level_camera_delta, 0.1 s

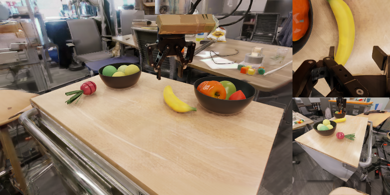R 64 198 506, -1 100 0, -98 -1 -21, 64. Camera 292, -2 47 88, 100 3 0

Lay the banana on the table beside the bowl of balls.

R506531494500499500501
